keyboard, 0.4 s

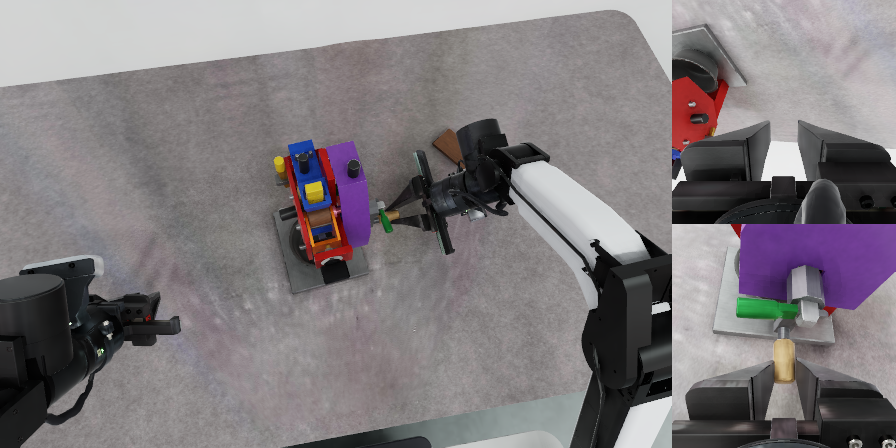R 97 673 298, -74 68 -1, -25 -26 93, 18. L -238 540 125, 13 80 59, -99 14 3, 22. Camera 748, 0 92 39, 100 0 0

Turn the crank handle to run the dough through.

R> d9 r26 s32 x18
